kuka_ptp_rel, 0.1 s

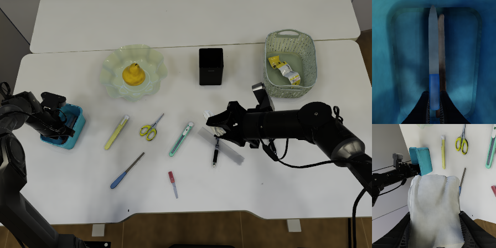R joints 19 92 -57 73 51 -4, 295 -29 233, 17 85 -50, -29 -45 -85, 37. L joints 22 116 -70 -3 45 39, 348 441 25, 5 -2 -100, -25 -97 1, 7. Camera 8 1 887, 41 6 -91, 4 -100 -5

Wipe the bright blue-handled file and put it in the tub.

R: GRIP(0.0)
L: PTP_REL {A1 0.03, A2 0.05, A3 0.01, A4 0.00, A5 -0.04, A6 0.06}
L: GRIP(0.0)
